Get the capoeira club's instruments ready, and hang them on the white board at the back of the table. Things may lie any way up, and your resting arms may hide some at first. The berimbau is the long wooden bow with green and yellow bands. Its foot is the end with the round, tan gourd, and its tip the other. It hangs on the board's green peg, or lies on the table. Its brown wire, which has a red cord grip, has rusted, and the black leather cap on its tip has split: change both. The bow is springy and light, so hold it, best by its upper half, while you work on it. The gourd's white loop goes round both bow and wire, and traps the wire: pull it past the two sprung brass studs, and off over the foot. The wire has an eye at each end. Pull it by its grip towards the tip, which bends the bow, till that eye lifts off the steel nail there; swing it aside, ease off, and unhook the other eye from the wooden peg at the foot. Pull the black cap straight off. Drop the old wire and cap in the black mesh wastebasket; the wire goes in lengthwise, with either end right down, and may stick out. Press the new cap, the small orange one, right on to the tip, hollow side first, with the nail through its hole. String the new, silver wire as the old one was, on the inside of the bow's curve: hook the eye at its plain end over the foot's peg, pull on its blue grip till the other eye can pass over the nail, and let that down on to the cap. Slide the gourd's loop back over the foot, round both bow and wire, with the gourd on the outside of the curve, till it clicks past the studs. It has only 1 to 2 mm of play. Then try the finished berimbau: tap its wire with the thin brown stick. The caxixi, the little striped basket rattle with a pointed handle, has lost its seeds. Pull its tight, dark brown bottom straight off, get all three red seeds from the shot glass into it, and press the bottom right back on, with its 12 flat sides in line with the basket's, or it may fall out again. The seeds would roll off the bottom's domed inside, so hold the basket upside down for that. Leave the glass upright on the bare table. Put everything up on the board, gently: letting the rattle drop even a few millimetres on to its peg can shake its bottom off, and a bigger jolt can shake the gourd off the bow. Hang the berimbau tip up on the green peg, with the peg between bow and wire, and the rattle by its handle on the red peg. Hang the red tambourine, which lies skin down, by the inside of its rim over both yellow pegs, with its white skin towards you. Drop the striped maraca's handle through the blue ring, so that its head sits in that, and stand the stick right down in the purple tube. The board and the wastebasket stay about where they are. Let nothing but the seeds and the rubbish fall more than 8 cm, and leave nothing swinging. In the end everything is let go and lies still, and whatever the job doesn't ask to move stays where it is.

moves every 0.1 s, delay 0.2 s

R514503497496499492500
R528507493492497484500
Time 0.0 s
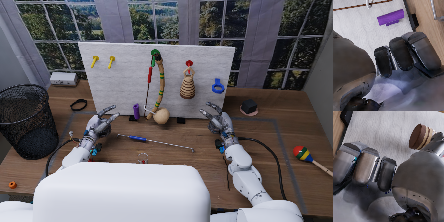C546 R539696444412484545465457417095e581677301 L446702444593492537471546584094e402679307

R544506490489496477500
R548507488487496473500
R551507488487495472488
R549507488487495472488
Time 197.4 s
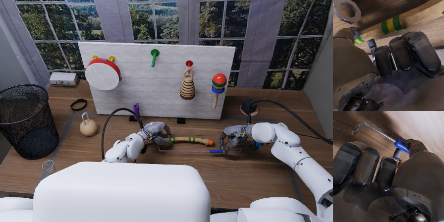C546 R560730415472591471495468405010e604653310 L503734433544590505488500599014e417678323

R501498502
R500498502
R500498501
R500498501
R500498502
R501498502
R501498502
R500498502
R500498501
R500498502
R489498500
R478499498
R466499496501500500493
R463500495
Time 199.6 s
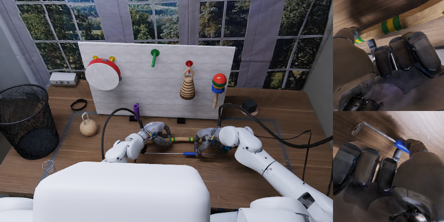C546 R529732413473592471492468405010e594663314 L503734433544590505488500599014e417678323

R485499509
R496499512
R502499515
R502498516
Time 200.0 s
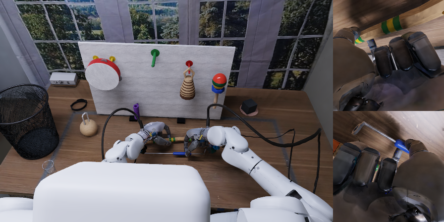C546 R521733414473592471493468405010e590665317 L503734433544590505488500599014e417678323

R501497510
R501497505
R500498502
R500498502
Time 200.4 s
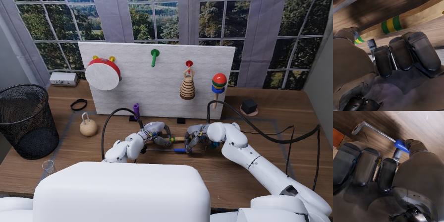C546 R522733418473592472493469405010e589665320 L503734433544590505488500599014e417678323

R500498502
R500498501
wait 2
R501500503
R502502504
R503502504
R504501503
R502500502
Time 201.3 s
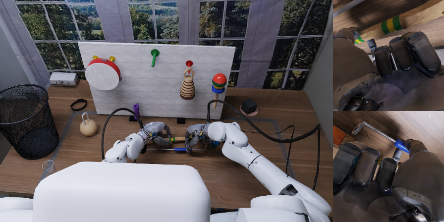C546 R523733419473592472493469405010e588664320 L503734433544590505488500599014e417678323

hold
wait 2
R503499501
R505499502
R508499503
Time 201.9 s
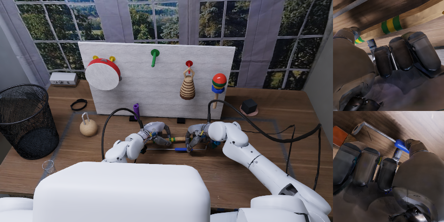C546 R523733420473592472493469405010e589664320 L503734433544590505488500599014e417678323

R509499503
R511499502
R511499501
R509500500
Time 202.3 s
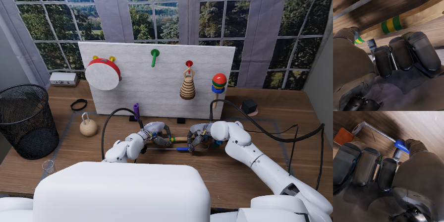C546 R526733420473592472493469405010e590663320 L503734433544590505488500599014e417678323

R507501497500499500494
R506501496
R507501495500498500494
R506500494
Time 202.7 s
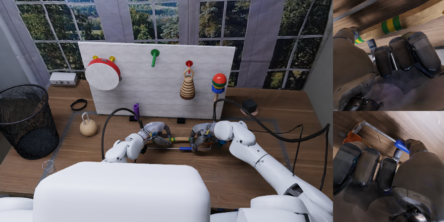C546 R529733420474592472494469405010e591663319 L503734433544590505488500599014e417678323

R507500496
R505501498
R504501500
R504500501
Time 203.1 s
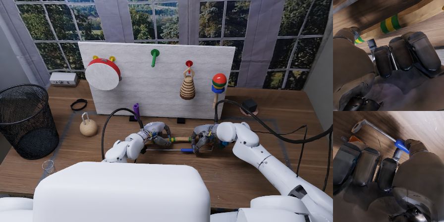C546 R530733418474592471496469405010e593662318 L503734433544590505488500599014e417678323

R504500501
R504500501
R504500501
R504500501
R503500501
R503501500
R502501500
R502501500
R502501501
R502501501
R502501500
R502501500
R502501501
R502501501
R502501500
R508501499500495499494
R513501498500490499494
R511501499499493499494
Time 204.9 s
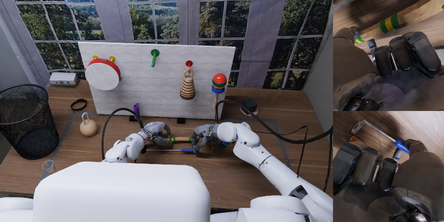C546 R531733418475592471499470405009e593661318 L503734433544590505488500599014e417678323

R510502500499495500494
R511502500500494500494
R512502500500494499494
R508501501500497499494
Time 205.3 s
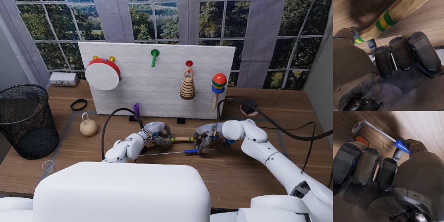C546 R534733417478592468510470405009e595659320 L503734433544590505488500599014e417678323

R507502502499497499494
R508502503499495500494
R509502505500494500494
R508502504500496499494
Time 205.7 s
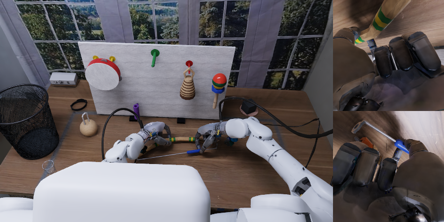C546 R537732418480592467516470406009e595657322 L503734433544590505488500599014e417678323

R504501503
R502501501
R502502501
R502502501
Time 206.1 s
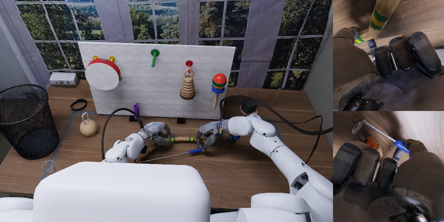C546 R538732418481592466520470407009e594656324 L503734433544590505488500599014e417678323

R502502500
R502502500
R502502500
R502502500
R502502500
R502502500
R502501500
R502501500
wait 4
R499500502
R497500503
R495499503500501500494
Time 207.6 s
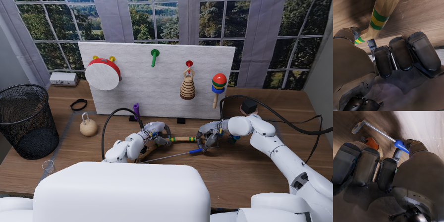C546 R538733419482592466520469407009e594656324 L503734433544590505488500599014e417678323

R494499503500502500494
R495499502
R496499501
R497499500
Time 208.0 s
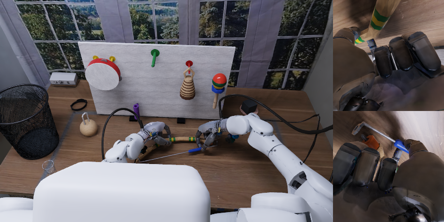C546 R537733420482592466517469406009e593657325 L503734433544590505488500599014e417678323

R497499500
R497499500
R497499499
R497499499
R497499500
R498499500
R498499499
